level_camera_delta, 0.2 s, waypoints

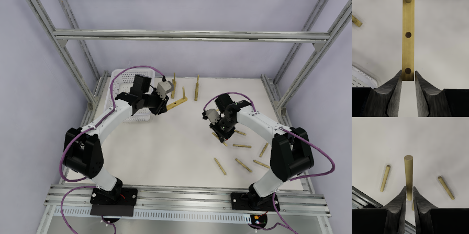R 208 829 430, -21 97 9, 66 7 75, 8. L -62 734 550, 65 63 43, 55 0 -84, 18. Camera 928, -1 83 56, 100 1 0

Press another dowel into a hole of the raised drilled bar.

R478448512514502531492 L500500500500500500482
